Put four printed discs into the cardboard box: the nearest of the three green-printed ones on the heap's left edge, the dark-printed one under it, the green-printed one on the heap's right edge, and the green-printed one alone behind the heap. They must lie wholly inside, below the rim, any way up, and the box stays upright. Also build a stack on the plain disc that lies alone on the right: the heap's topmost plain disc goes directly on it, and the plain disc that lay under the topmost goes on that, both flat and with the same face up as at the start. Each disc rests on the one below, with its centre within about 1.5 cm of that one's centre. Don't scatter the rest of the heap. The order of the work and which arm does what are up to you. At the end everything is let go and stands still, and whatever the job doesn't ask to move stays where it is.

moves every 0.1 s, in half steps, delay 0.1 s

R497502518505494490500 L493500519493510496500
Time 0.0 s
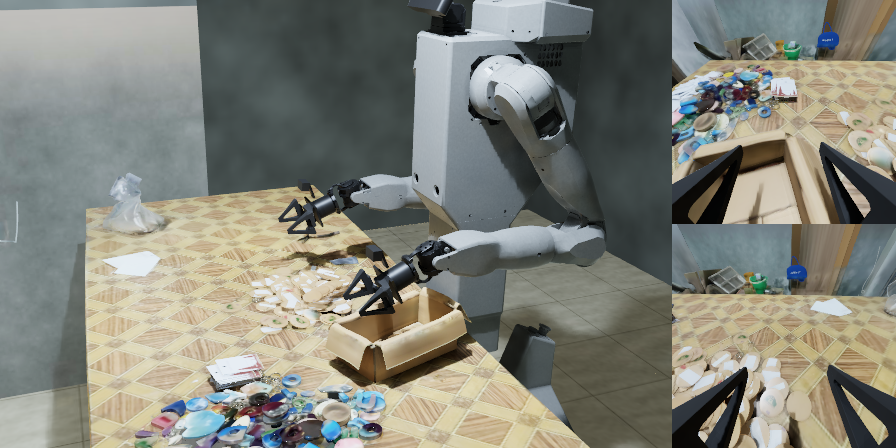C520 R465685752411534469466499594089e615676803 L511691635415540465463502593087e657675697

R493504533511486480500 L488502535485522492500
R485500555517480472500 L478502559478536488500
R479494561520478469500 L475502564470542484500
R478492552519478471500 L471500569468546483500
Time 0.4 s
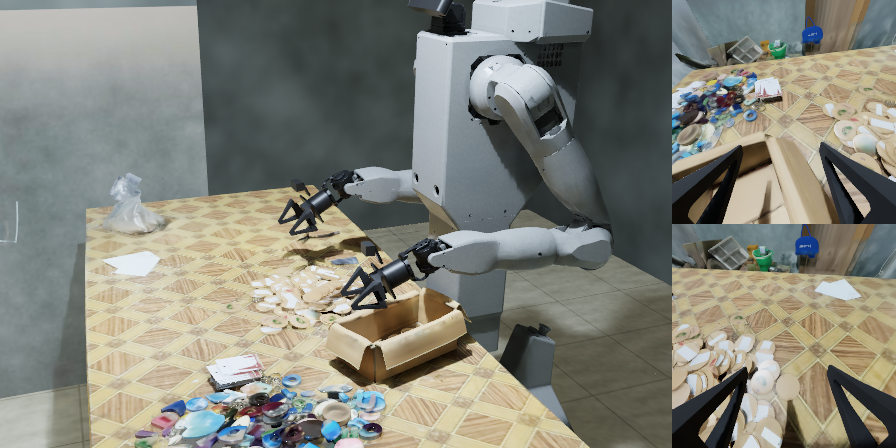C520 R464689762425555464456499590089e608676813 L507692646412542477483516597087e659674687

R480492546515482475500 L468498574468548484500
R487494533511486482500 L471498569466548483500
R490496524509490487500e436468599 L471502569464550484500
R494498514505492490500e437452617 L470502567464548486500
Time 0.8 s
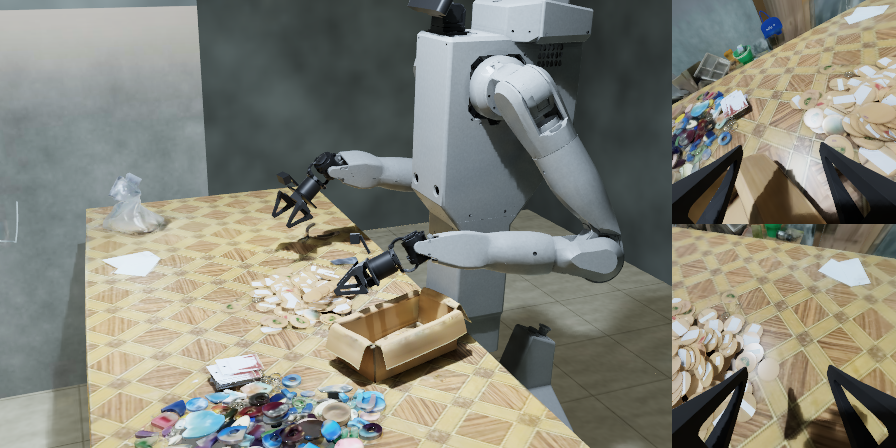C520 R461687770436567462448499585089e594674829 L501692663413549498517534592087e656674665

R498502515507490489500e431438631 L467502564466548485500
R495502525511490488500e425428633 L469502555469542486500
R495504526511490488500e423422627 L468502547469538488500
R494502529511490486481e416414623 L471506542472536490500
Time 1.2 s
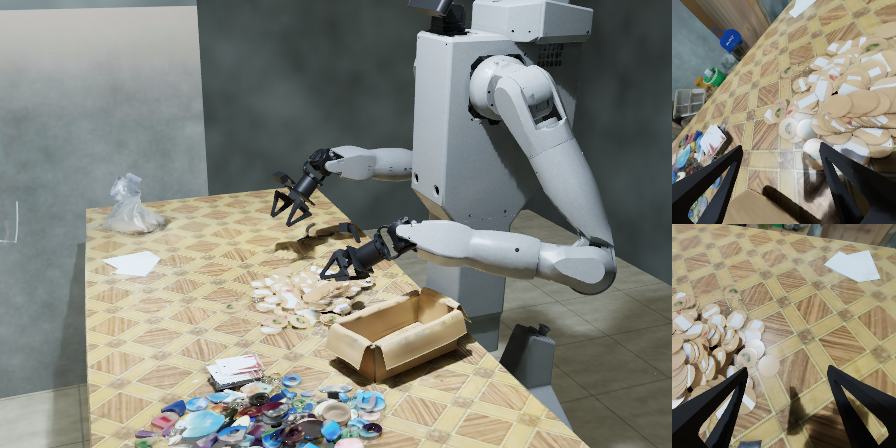C520 R460687772442571461445500583089e585666845 L495692679420558514548548574087e644673646

R496504528512488484481e416408615 L472504540474534489500
R495504533512488484490e410402611 L473502535474532491500
R492502536513486481500e408396605 L471502536474530491500e422498463
R493504538513486481500e406390597 L472502538476530490500e422500475
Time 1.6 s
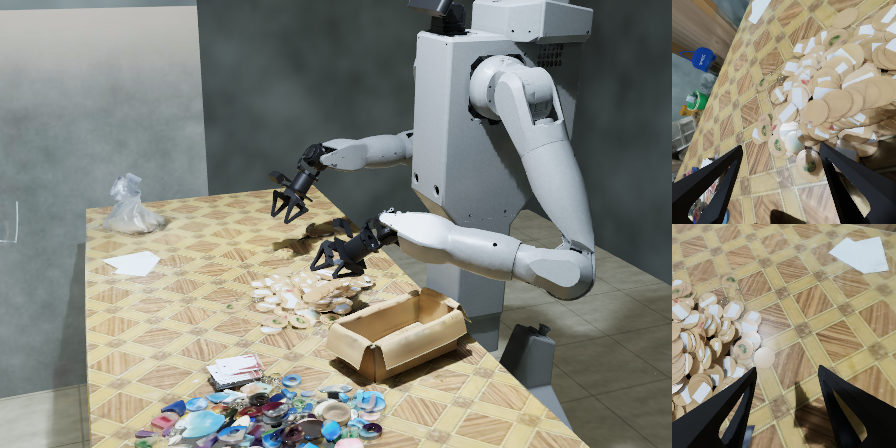C520 R460688775450577461440502580069e574655860 L492694690430567523567553551087e629671634

R491504540515486479500e404384589 L471502536479528492500
R490502543515486479500e401378582 L473500543479528494500
R488502543516484478500e399374574 L470500538477528494500
R487500548516484476500e397368566 L468498539479530492479
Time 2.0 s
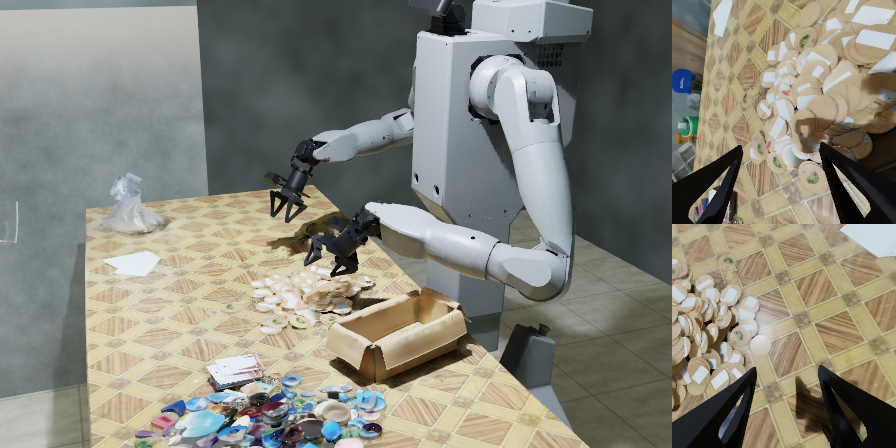C520 R460690780461584462436505576069e562640871 L489696700440575526580553528087e614671631

R485498548516484476500e396364556 L466498541479530492479e411498502
R484498551515482475500e395360548 L464498546477532492487e407498511
R483498553517482474500e394358538 L467498556479534492500
R482496551516484476500e402366527 L468500562478536490500
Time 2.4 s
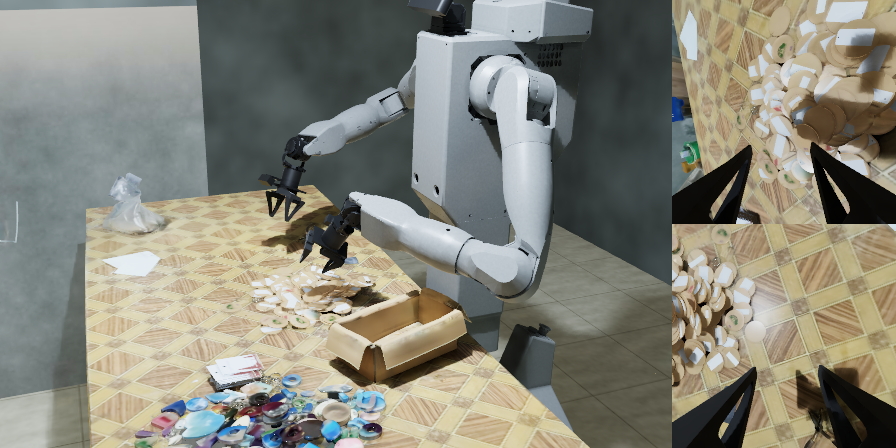C520 R459691785475590465431509572069e549624878 L485698711453584528588548501066e596669631

R480492552516484478500e410376519 L460498554475536493500
R478488546514488483500e426396510 L455498559472540492500
R476484539511490488500e441418505 L458498569472542490500
R477482528508492491500e458442500 L454498576469546488500
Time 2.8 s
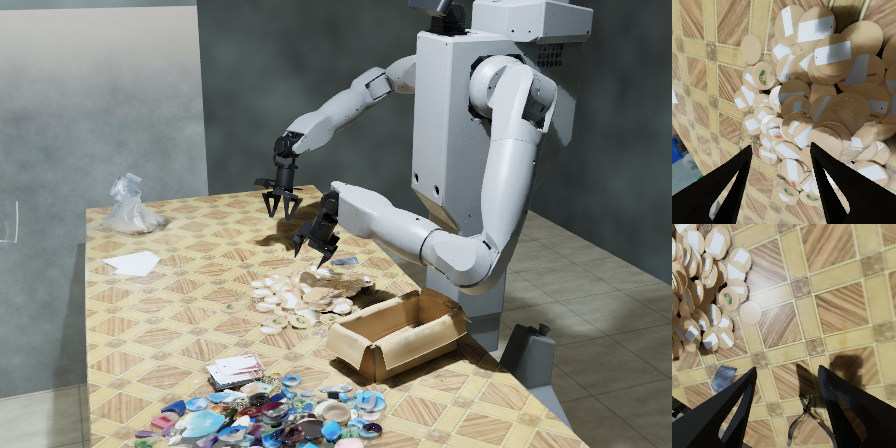C520 R458692792489595470427512567069e538610880 L481700723468592523587538468066e575666636

R480484518505494494500e468460499 L452496583469548488500
R486488515505496494500 L453496581469548488500
R485488513505496496500 L455498578471546488500
R483486511504496499500 L461506570474542489500
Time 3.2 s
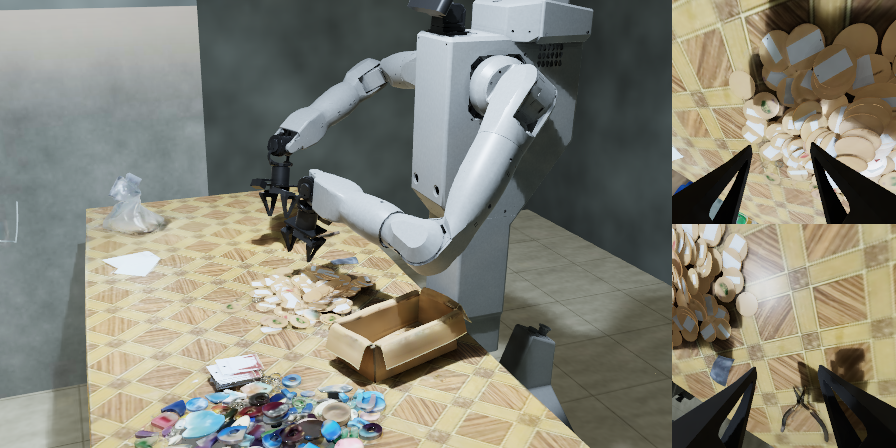C520 R458693794495596472425515565069e534604880 L474702738484598511573519434066e553659648

R482484510502496499500 L466514562476538489500e411452571
R485486507 L477540540486522494500e445468546
R489488503 L476556518494506500500
R498496501 L483556499
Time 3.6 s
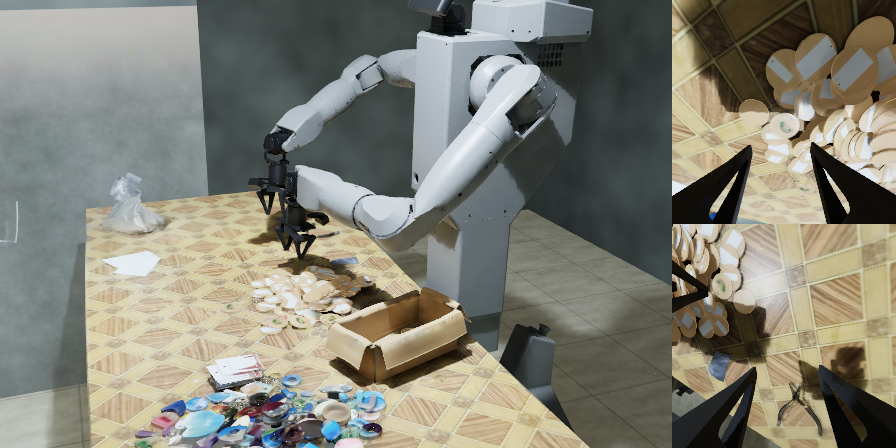C520 R456691795496596473425515564069e532602880 L469707750489599505560511421066e540653659

L493552485
Re494488500 L503532495
Re494488500 L503514497
R494492500 L501504498
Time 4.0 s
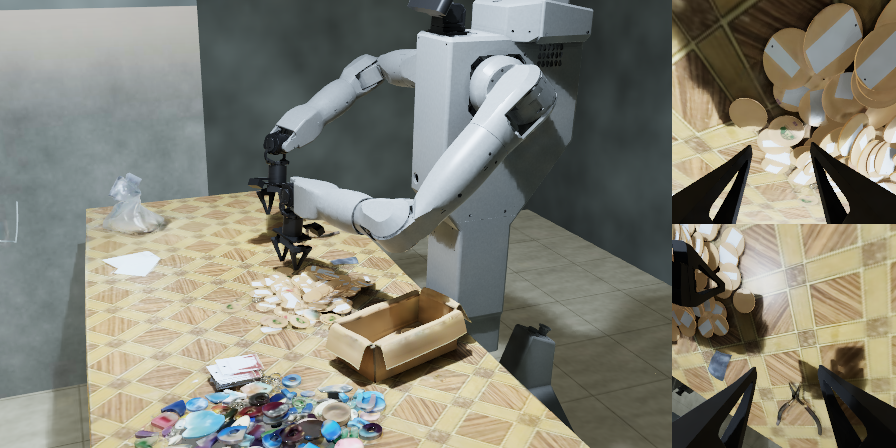C520 R458693796498597474425516564069e531601880 L468714747490599502562508422066e541654661

R489488497
R496496501 L499504498
R507508502 L499504498
R509508502
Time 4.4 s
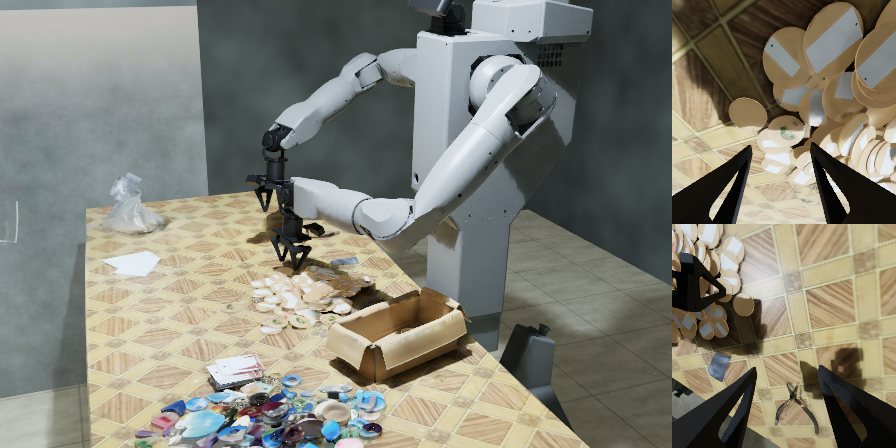C520 R455690795496596473424514564069e531600880 L468714747490599502562508422066e541654661

hold
hold
hold
hold
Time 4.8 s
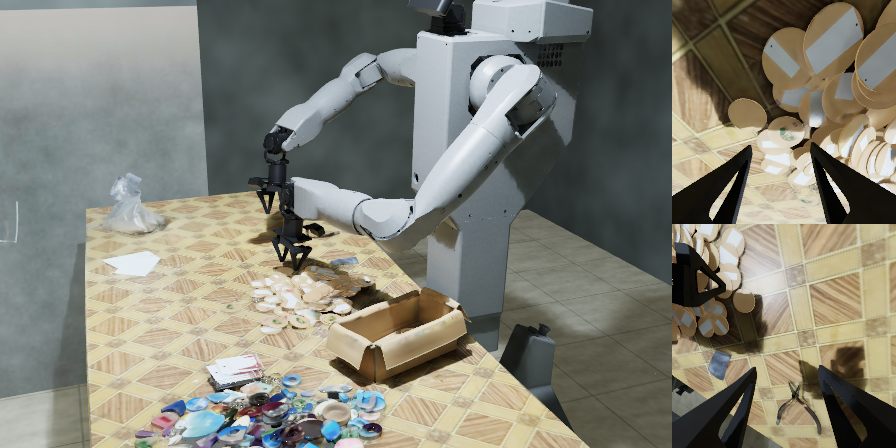C520 R456691795496596473424515564069e531600880 L468714747490599502562508422066e541655661

hold
hold
L499514498
L498526494
L500532494
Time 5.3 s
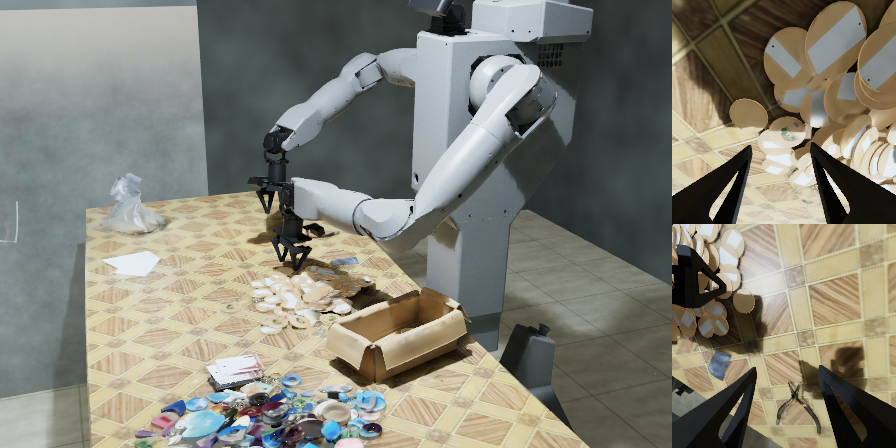C520 R456691796496596473424515564069e531600880 L468716747489599503561509422066e541655661

L502534491
L500522494
L501512496
L500504500
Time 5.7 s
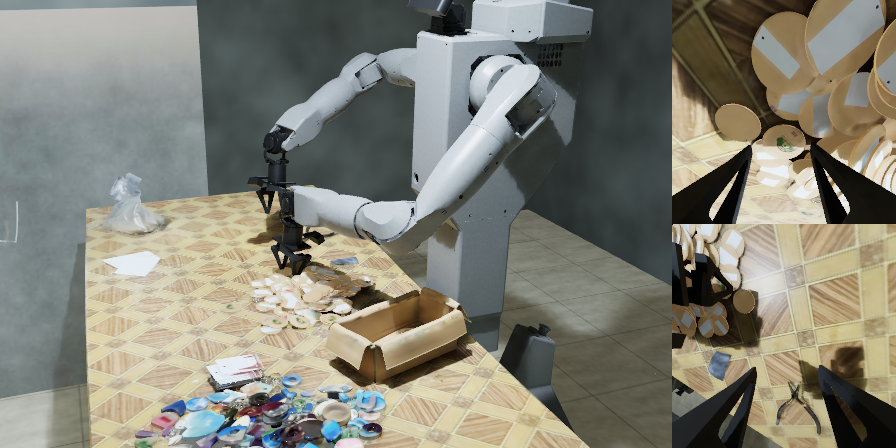C520 R456691796496596473424515564069e531600880 L468720746489599503562509422066e542656661

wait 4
L496510495
L493516490
L495520491
L498518494
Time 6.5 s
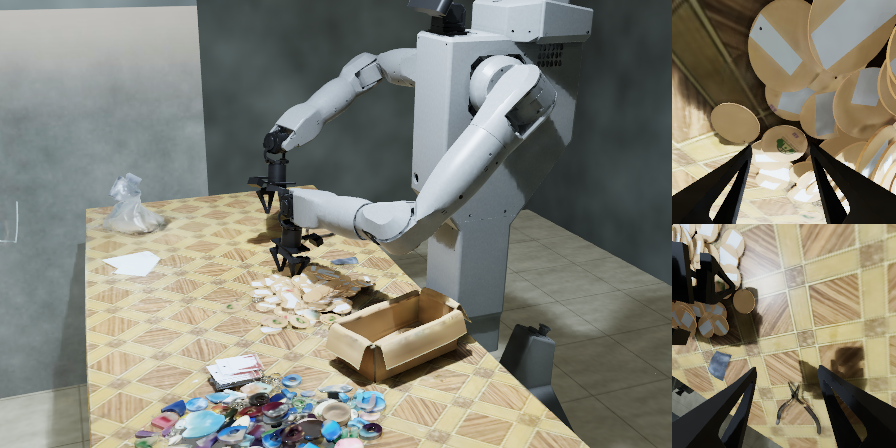C520 R456691795496596473424515564069e531600880 L467723745489599503561509422066e542656662

L499510498500500500495
L500506500500500500495
L500508500500500500479
L498506501502500499481
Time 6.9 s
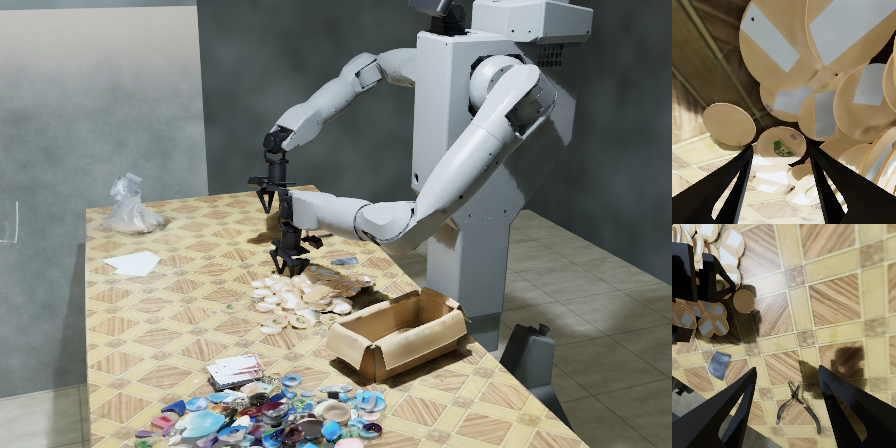C520 R456691795496596473424515564069e531600880 L467723745490599502561507421055e542656662

L499506502502500501489
L502506499500500500492
L500504500500500500492
L502504499500500500492
L502504499
L502504499
L502504499
L502504499
hold
L500504500
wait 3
L500500500
L496494501
L487486504
L480476508
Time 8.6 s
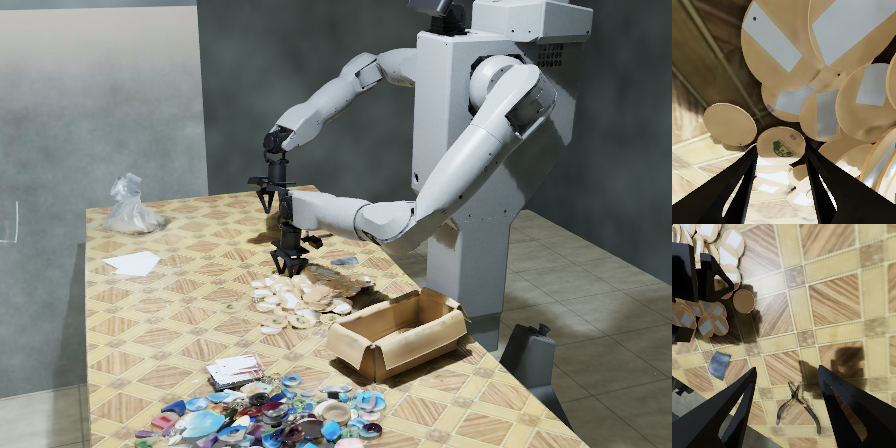C520 R456691795496596473424515564069e531600880 L466723745489599502561508421053e542656662

R503500489 L481450508
R506502479502498499500 L485426505
R510502472 L501412477
R506498465 L513406454
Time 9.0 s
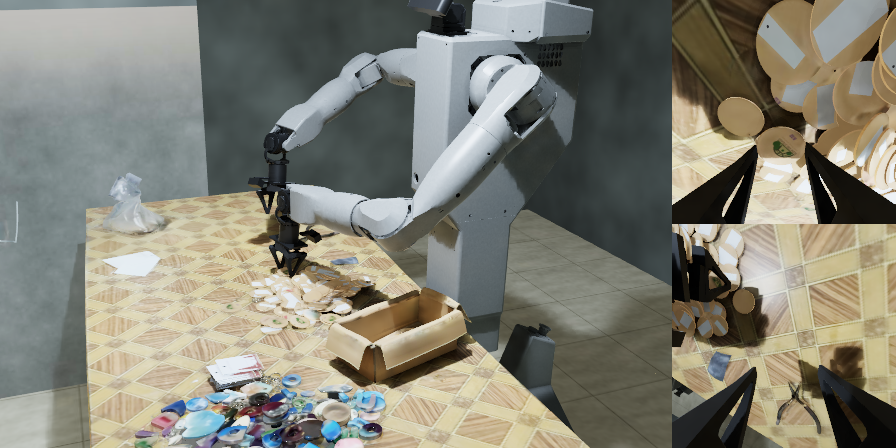C520 R458692794497597474424515564069e530600880 L466714747490599502560508420053e541654659

R501490460499496502500 L534438411499498498490
R499488456 L545468386e529474383
R501488454499496502500 L550482374e538470376
R501488456 L550476374497498497490
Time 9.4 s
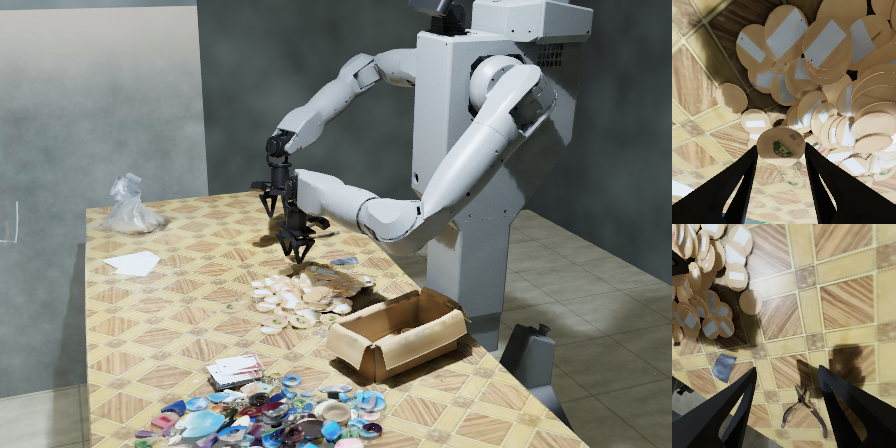C520 R459692790497597474424515563069e528600879 L473706734491600503560508420053e544651646

R503492455501494502500 L552470380
R503492449499494502500 L553468386499500498490
R504490443499494502500e467502481 L555472383e558456393
R508490437499494502500e464502477 L557474383497500497490e558450395
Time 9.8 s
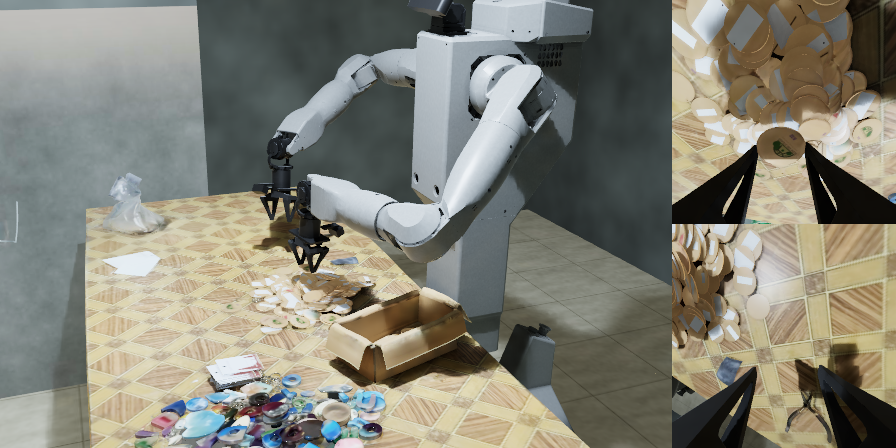C520 R461693784498597474422514561069e525601877 L485702711493600503560506420053e555646624

R510492430501492502500e459504475 L552470380
R512492421501492504500e453506468 L552468382498500499490
R518492401501490504500e440510460 L555472385
R526494384499488502500e431514450 L553472386499500498490e580446418
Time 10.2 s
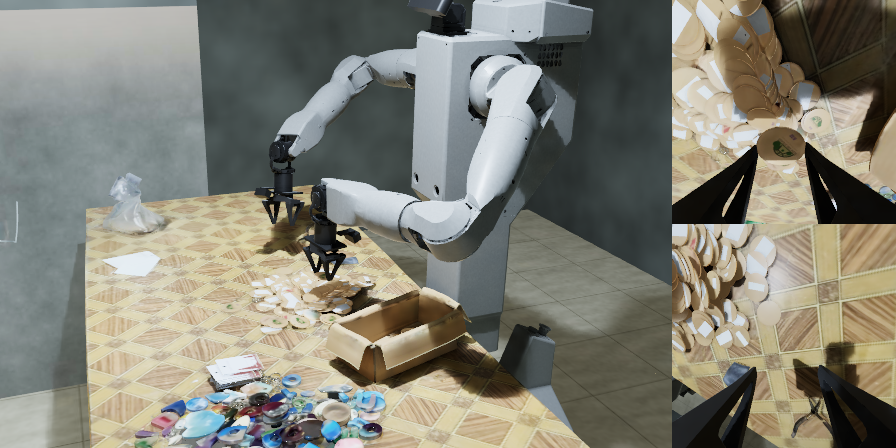C520 R463694777498597475421514560069e519602873 L496699691495600502559504420053e568638607

R536496356501484502500e414524430 L554474388e581442421
R542496333501482502500e401532413 L553470386497498497490
R547496317501480502500e394540396 L555472385
R552498313499478502500e397544385 L556476389
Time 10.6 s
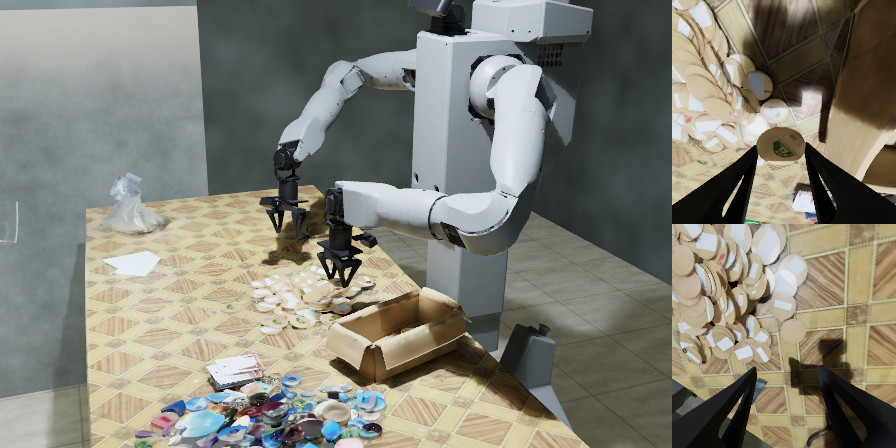C520 R469695756499597476417513555069e508606863 L506696672497600502559503420053e583628595

R553502323501478502500e404546381 L556482389498500499490
R556506331501480502500e412546374 L556488387
R557508335502482499500e419546368 L557494385497500497490
R556508337502482499500e425546362 L561502384
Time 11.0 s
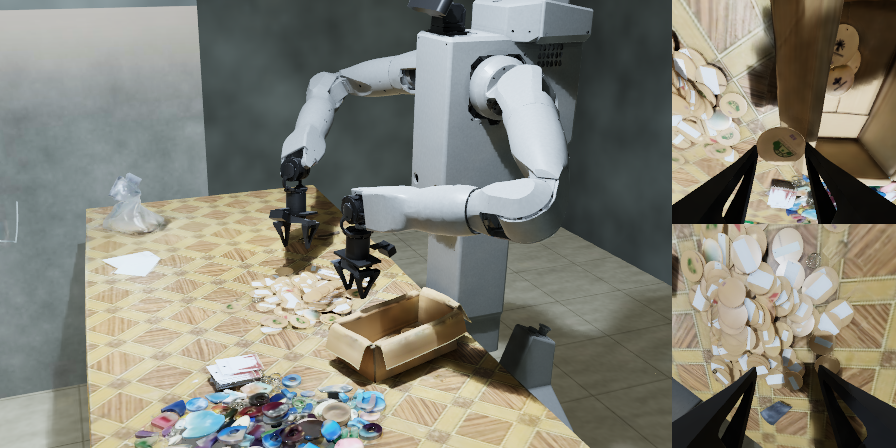C520 R477696732501597477412512547069e495613846 L516695652498600502558503419053e601618586

R552514340502482501500e433546359 L557506391
R553522344501482502500e442546355 L553510398497498497490
R544548374500486500500e459546377 L540506423e560474492
R534568404500490500500e476548401 L527504444e543484498
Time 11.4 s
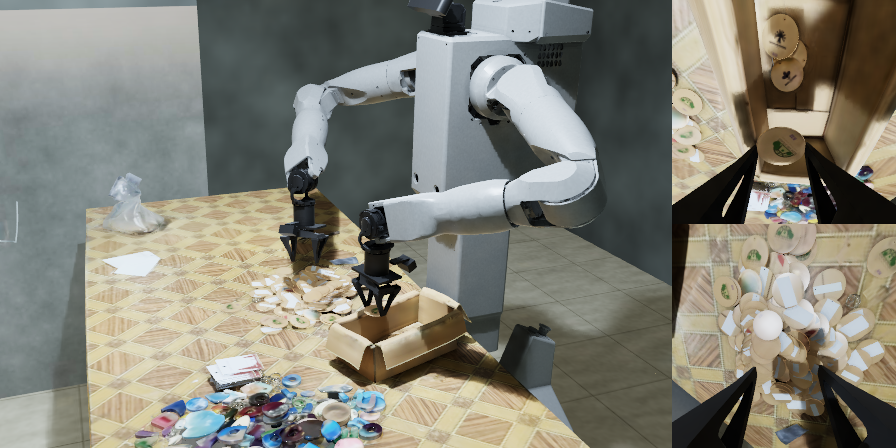C520 R483699710502597478409511540069e487619829 L527696635500600502558502419053e615610582

R518566442e491540434 L515504473
R513552475 L505498488
R506526498 L499494496
R498510499 L497494497
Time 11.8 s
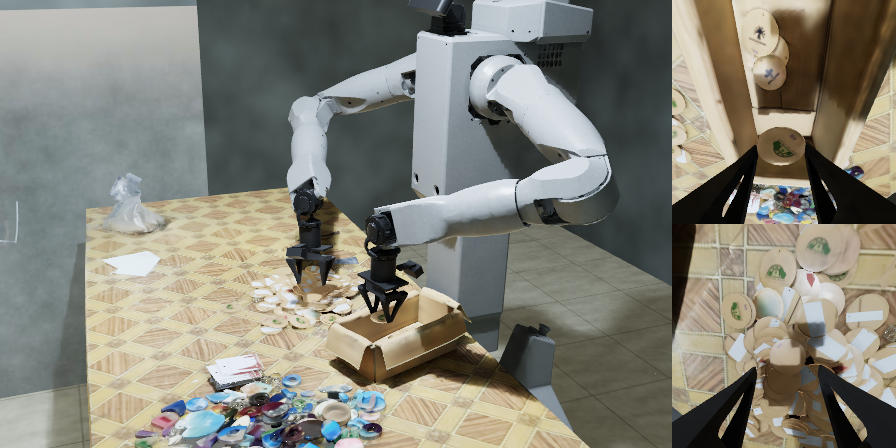C520 R486709703502598479408510538069e485624818 L528697632499600502559502419053e619609582

L497494497
L498496499
hold
R503510497 L497512497
R505522496 L494526495
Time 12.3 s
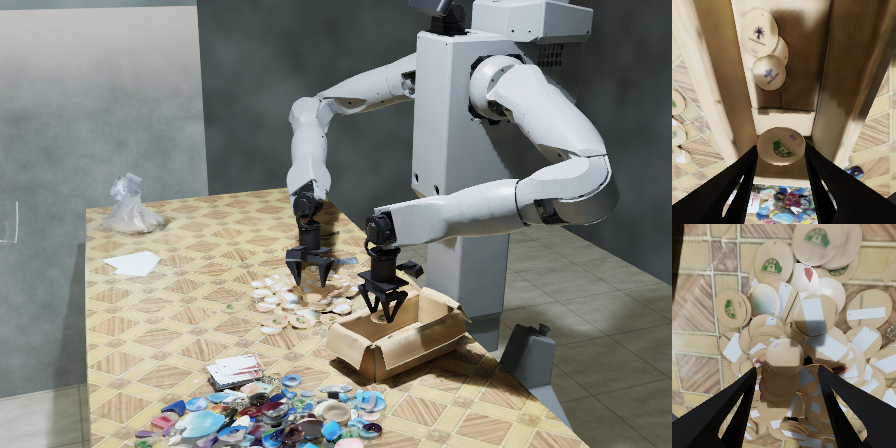C520 R485710703502598478408510538069e485625818 L528697631499600501559501419053e619610582

R508528498 L494552493
R509524495 L493572498
R508516498 L499584502
R506512498 L502582506
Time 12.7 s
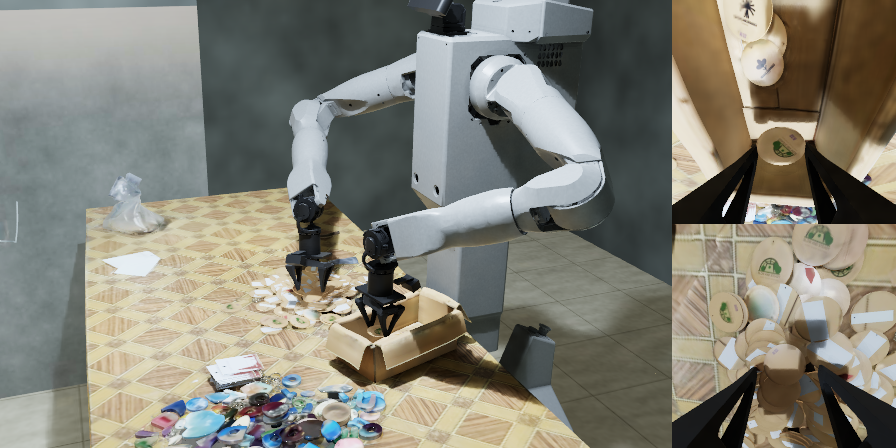C520 R486713702502598478408510538069e486626817 L526709629499600501559501419053e617613583

R504506499 L500562506
R504504499 L501546504
R504502499 L499524502
L498508501
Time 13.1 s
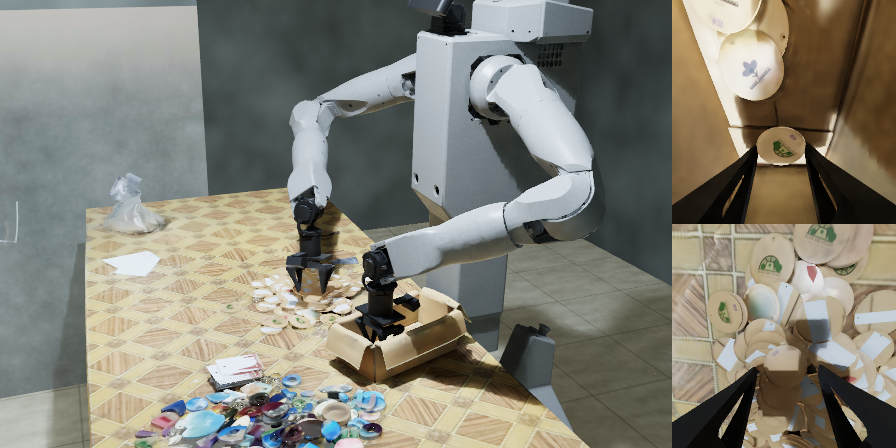C520 R486714702502598478408510538069e486627817 L527718630500600501558501419053e615618585

hold
hold
hold
hold
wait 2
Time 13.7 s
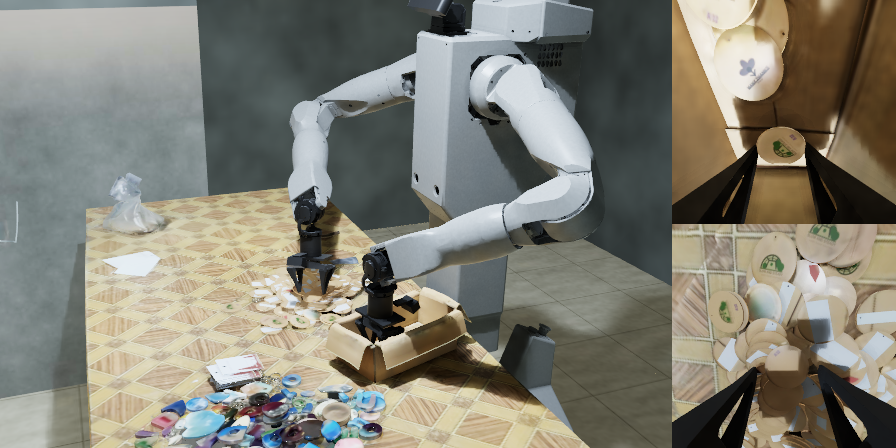C520 R486714702502598478408510538069e486627817 L526718630499600501559501419053e615618585

R500508500 L499506502
R500516500 L499512502
R502520499 L500512500
R504520499 L502512499
R501510498500500500496 L501508498499500498514
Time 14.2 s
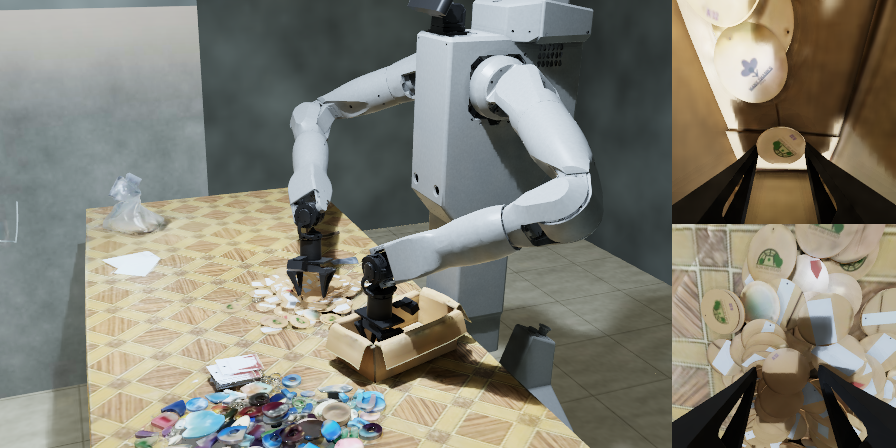C520 R486717702502598478408510538069e486628816 L526720630499600502559502419053e614619585

R499504498 L499504498499500498512
R499502498500500500476 L500502500500500500510
R498502499500502500479
R494502502501502502489
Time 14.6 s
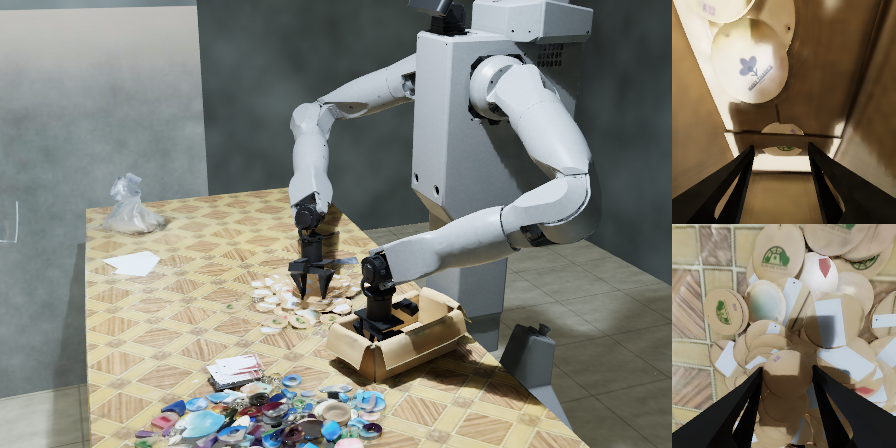C520 R487717701503597478408512538052e486629816 L526720630499600502559502419060e614619585

R495502504501502502493 L503502497
R494502502501500502493
R496502501501500502493
R496502501e505508503
R496502501
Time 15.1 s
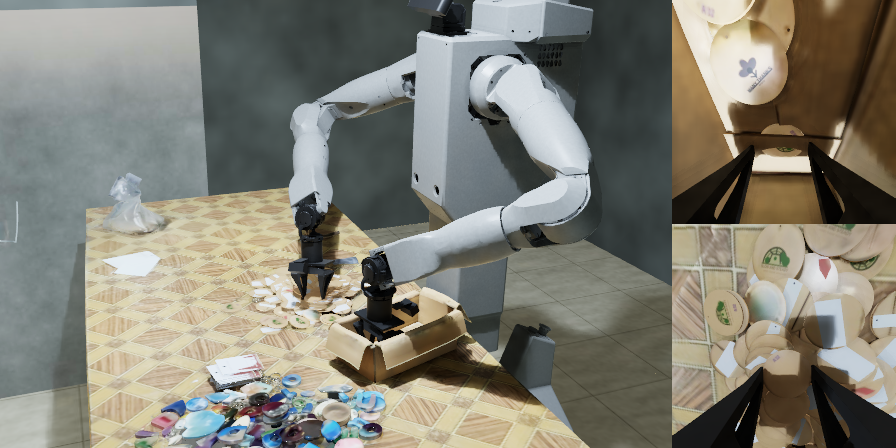C520 R487717701503597478408511538052e486629816 L526721631499600502559502419060e614619585

R501504504
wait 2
R500496500 L500482500
R498490501 L500464500
R496474499 L499430496
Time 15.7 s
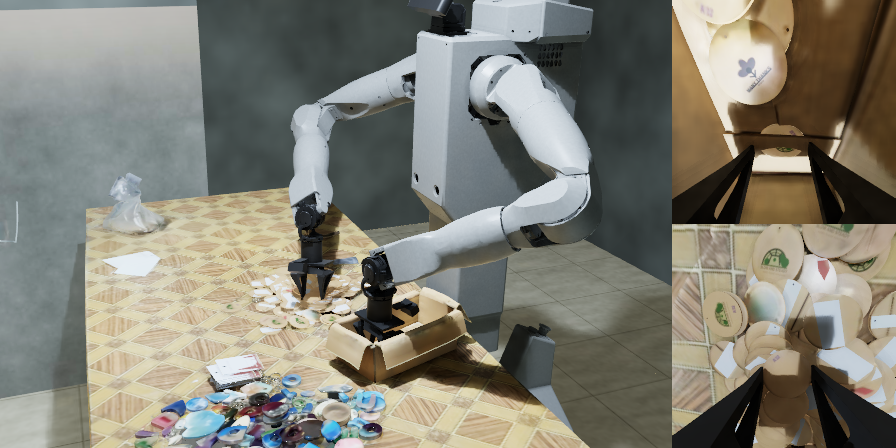C520 R487717701502597478408511538052e487629816 L527720630500600501559501419061e615618585

R494458495 L497402497
R493438504 L483384507
R491424511 L478384517
R485438521495492497490 L470414547503476503500
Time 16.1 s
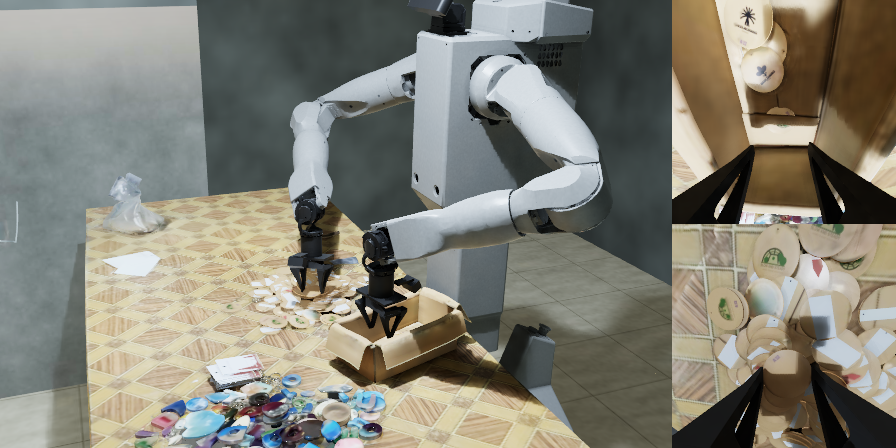C520 R486710703502598479408510538052e486626818 L527701631501600501559500419061e616613583

R485462525496484499490 L462442568506452505500
R484478530496476499490 L455474587506446505500
R487482533496472499490 L451490600507450504500e441568526
R478476530494472502490 L449498609509450503511e435578534
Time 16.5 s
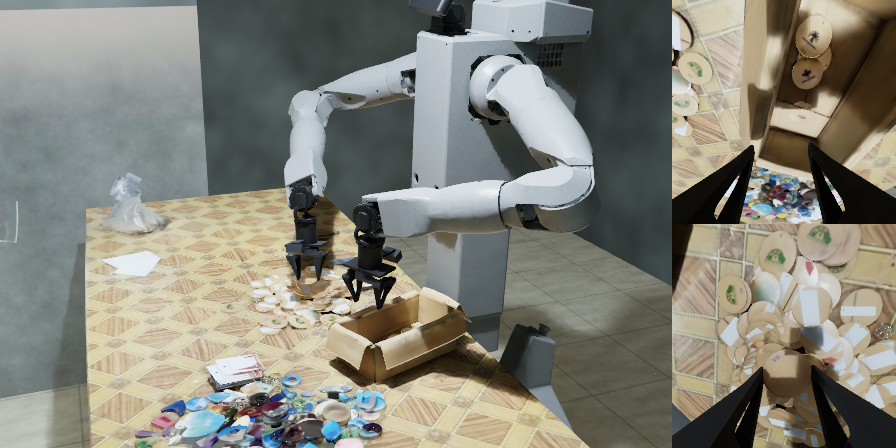C520 R484707710506597478403512522052e484618824 L518692644497600502584504446061e609617585

R474476531492474502490 L455504614509446503511
R474478533492474500490e507474538 L457506615509448502508
R476482539494474500490e515484542 L456502609509448502500
R480492546496474499490 L454506604509448503500
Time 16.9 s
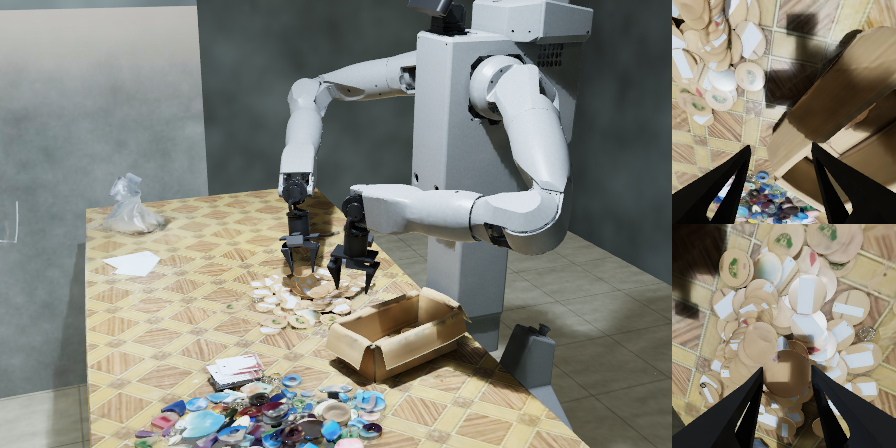C520 R478703716509596474400509502052e484611830 L510693665493600505598508482068e596630592

R485496548495472497490 L453510595507446504500
R475486549494468500490e514476540 L467522571505456503500
R462476547490466503490e520484544 L478526551504468501500e486562550
R462482560490460501490 L489522526504478501500e503550539
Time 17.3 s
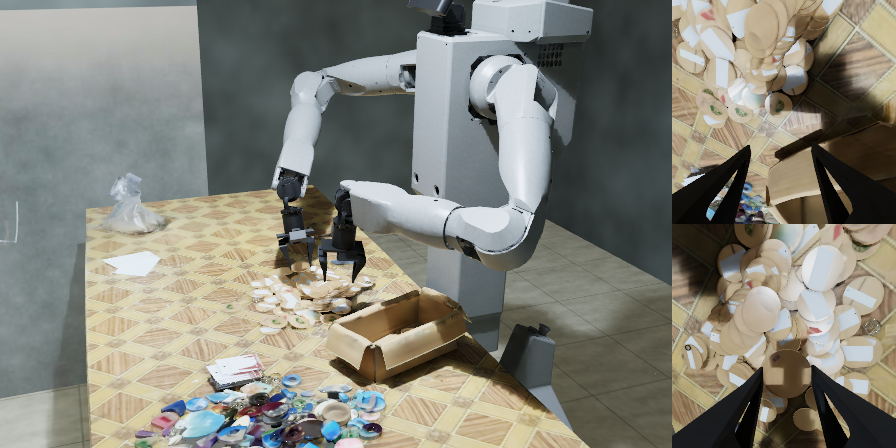C520 R474703725514595472403508478052e487607837 L502695678489599505599511513068e589642601

R475494576493456498490 L498524515502484499500
R462486580490448501490e530488550 L506524513501488498500
R452480583488444502490e534498550 L502528514501486498500
R454490591490446501490 L504534520505486496500
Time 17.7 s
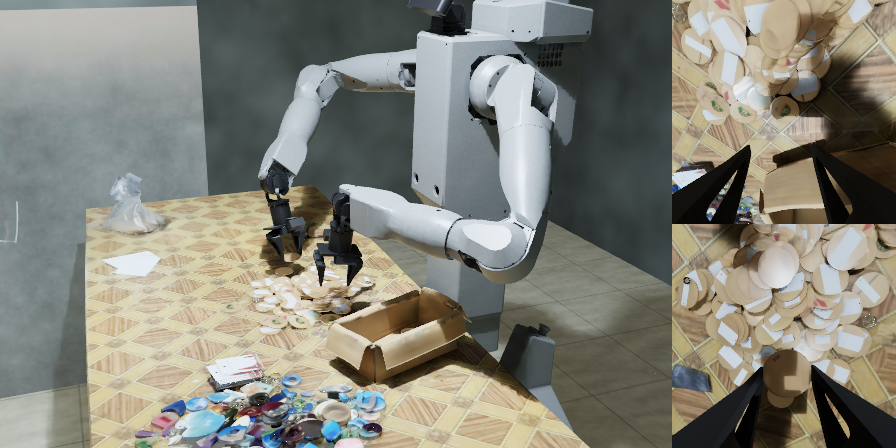C520 R467701741524594474419505442052e491604845 L500698678487599503596512524068e592652610

R466496594491446498490 L508540519505484496500
R472500581491446498490e528514529 L508544512503480497500e543574581
R465496563490450501490e525526522 L506546513501478498500e546576591
R475522541490468501490e522540510 L510556518503476495500e548578605
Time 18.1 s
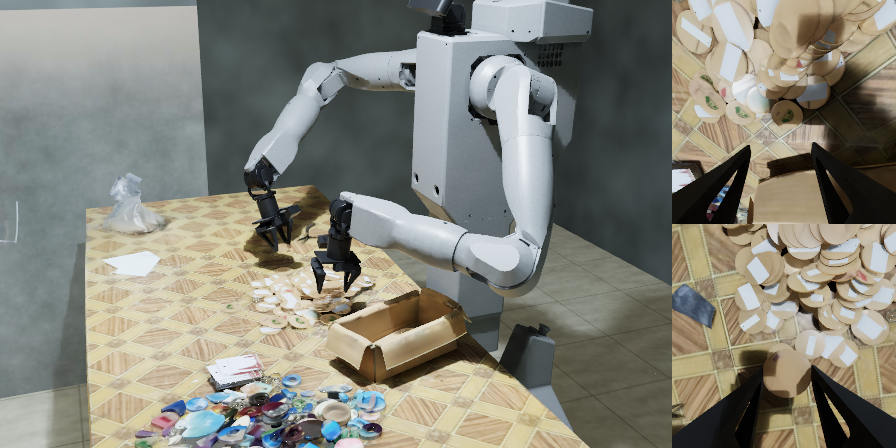C520 R462702756532593479442502419052e495604850 L499704678486599502593512534068e598663621

R499562538501490496490 L509562522505474496500
R519568521503500495490 L507556523505482496500e539556595
R515546500e513546494 L508548520505492496500e528538571
R505512488e511534497 L504524513
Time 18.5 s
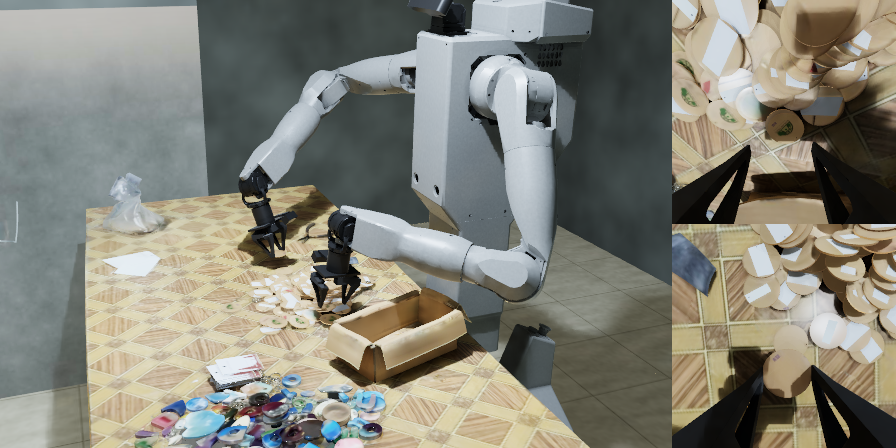C520 R460713764534592482449501414052e498610851 L500715681488599501588510547068e605675638

R500500487e507522496 L499506504
R510504499 L497498497
R511502501 L497496497
R505496496 L497496497
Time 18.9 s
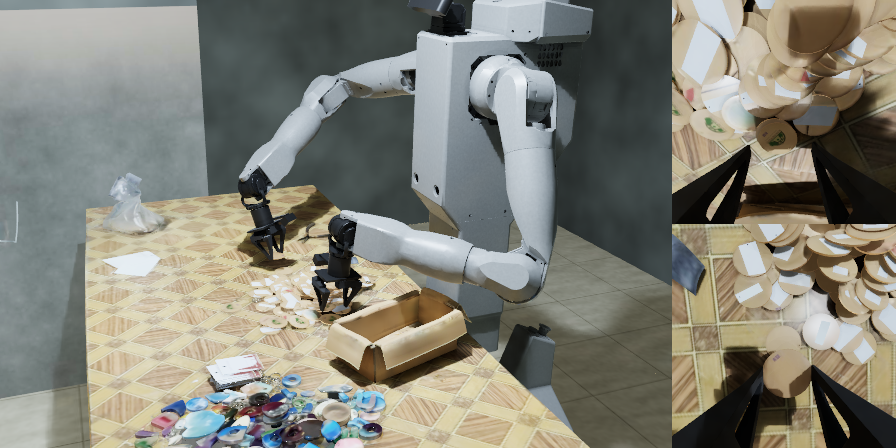C520 R459713762533592480449499414052e499613851 L500716682488599502587509548068e607676642

R503494495 L495496497
R503494495 L497498497
R503496495
R501496496
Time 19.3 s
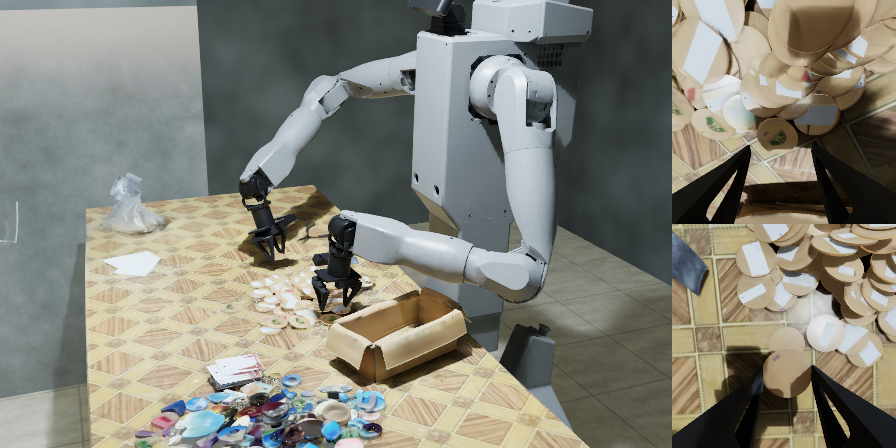C520 R459713762533592480449500414052e499613851 L500716681488599502587510548068e607676642

R501498498
hold
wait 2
R510510493499500498490 L499510498500526500500
R523522487499500496490 L499520496500552500500
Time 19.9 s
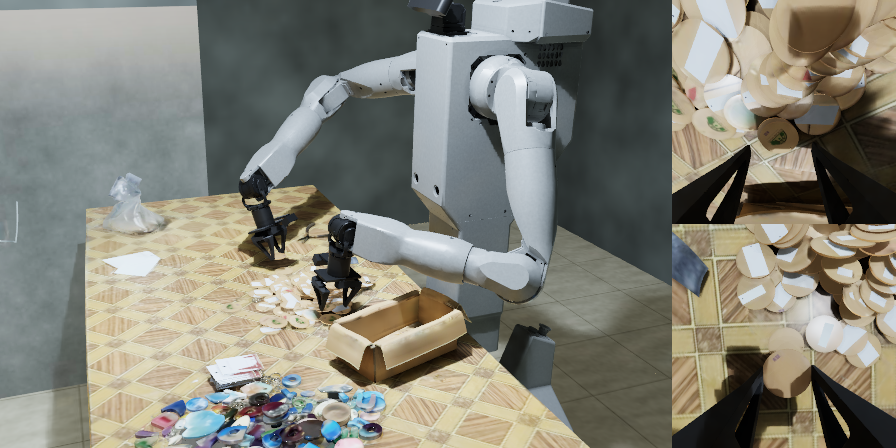C520 R460713762533592480449500414052e499614850 L499716681487599503590511542068e606676641

R528528483 L500526494499536498500
R525526484e513536496 L501526489498508499500
R516518491e516534499 L501518498
R516520499 L503512503
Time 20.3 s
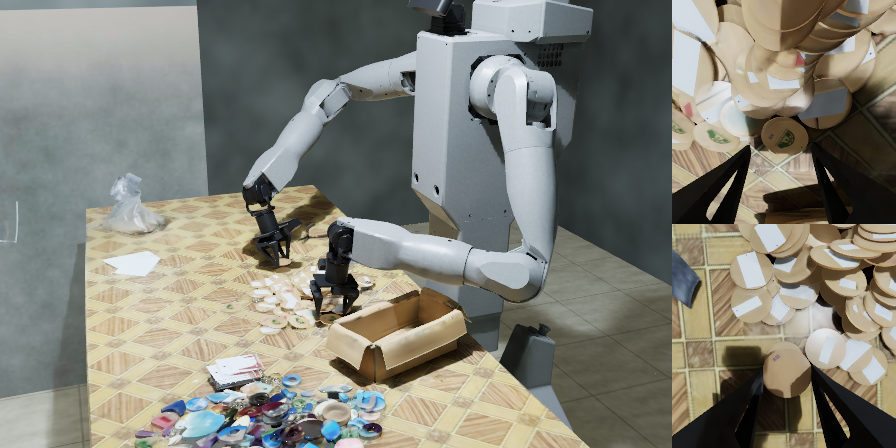C520 R463716758534592478449499414052e499617850 L498719678487599503595512528068e606675639

R516516504 L504508505
R507508502 L504506507
L506506507
L506506507
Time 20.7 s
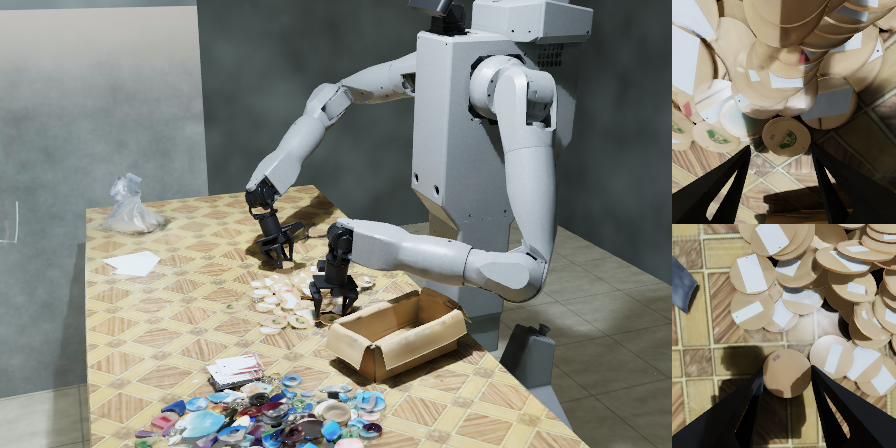C520 R466718759535591479449500414052e501619850 L498720678487599503595512528068e606675639

L504504505
L501502504
hold
hold
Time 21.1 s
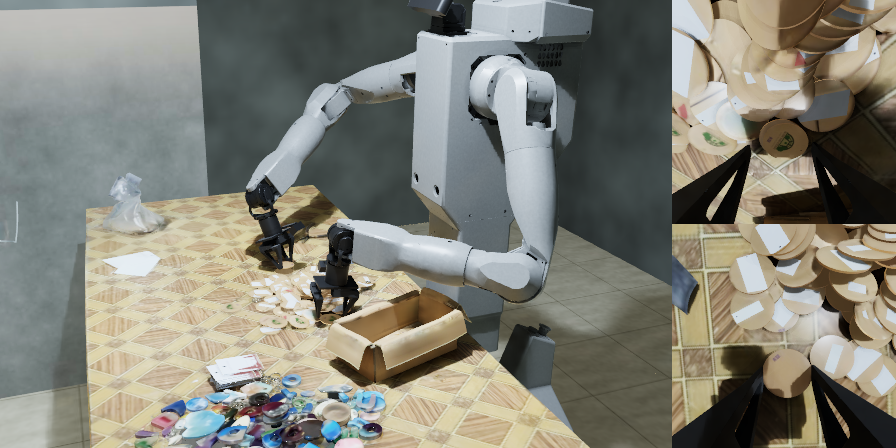C520 R465719759535591480449500414052e501619850 L498720679488599504595511528069e607676640

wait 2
R499504502 L501508502
R497510503 L501516502
R497512503 L501520502
R497512503 L503518503
R501506502500500500515 L502510501502502499496
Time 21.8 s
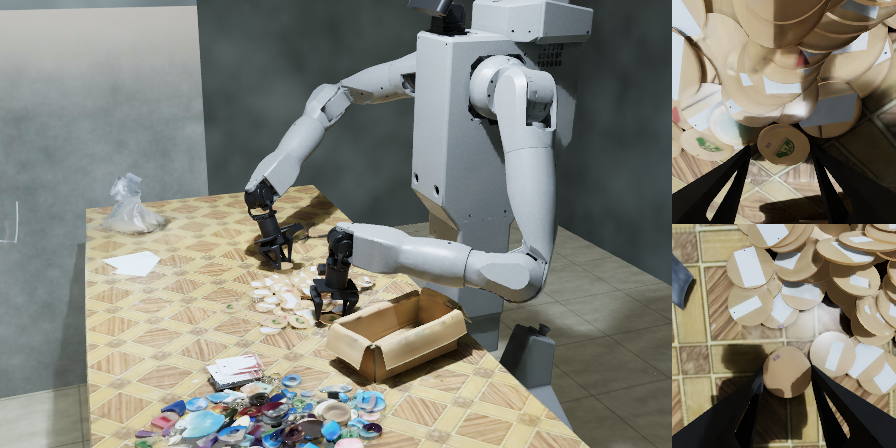C520 R464720759535592480449500414052e500620849 L498723679487599504595511528069e607676640

R502504501500500500515 L501508502
R501502502500500500512 L501508502500500500475
L500508500500500500476
Re506510500 L498506499499500502487
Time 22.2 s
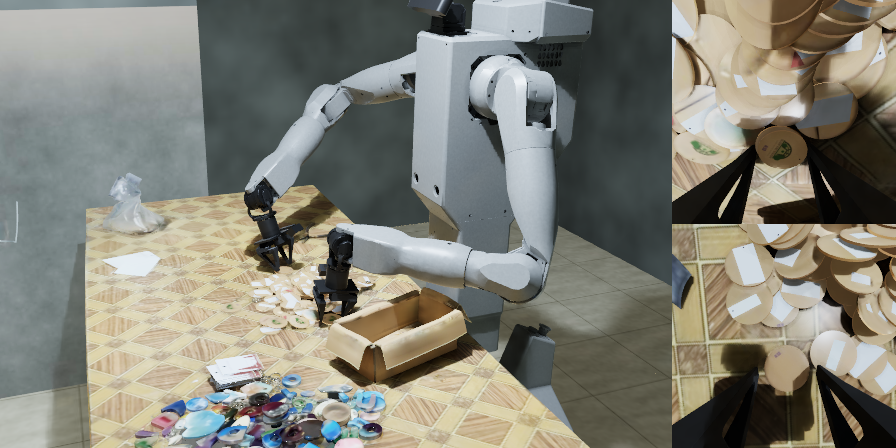C520 R464720759535592480449500414065e501620849 L499723680489599505596509528052e607676640

Re506510500 L495506497499500502492
R505506503 L495506497499498502492
R505504503 L495506497499500502492
R498496499 L495506497
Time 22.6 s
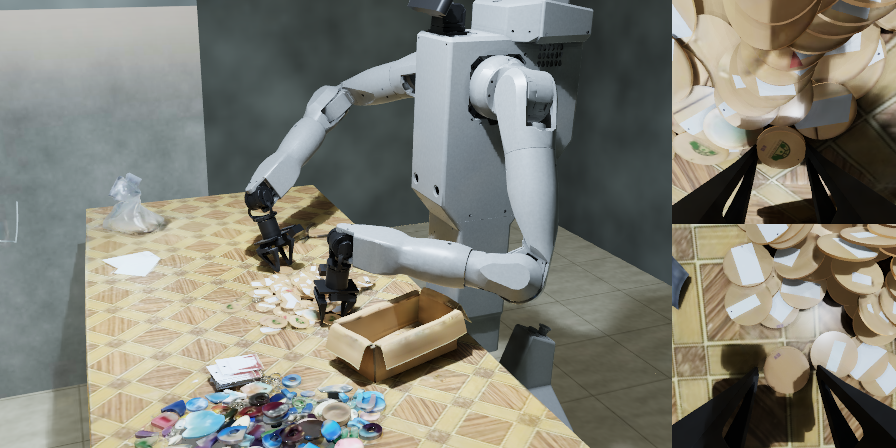C520 R465721759535592480449500414065e501621849 L499723680489599505596509528052e607676640

R498496499 L495506497
L495506497
L495506497
L495506497
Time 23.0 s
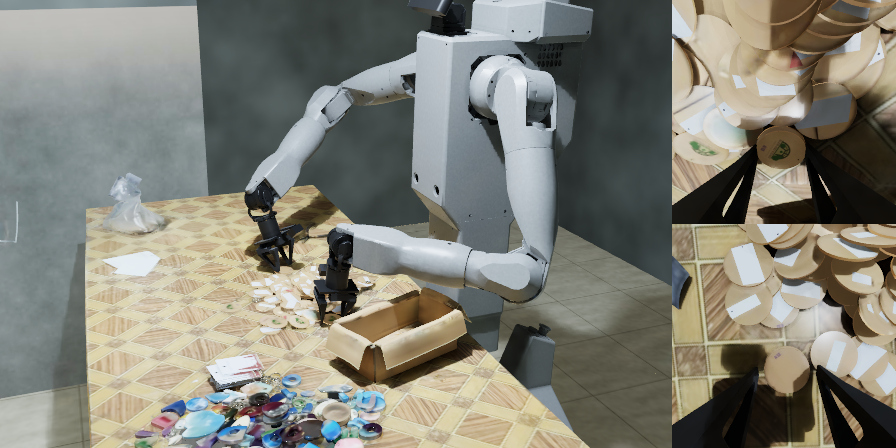C520 R464720759534592480449500414065e501621849 L499723680489599505596509528052e607676640

L495506497
L495506497
L495506497
L495506497
L494500495
L494496493
L489490483
L486484473
L490460474
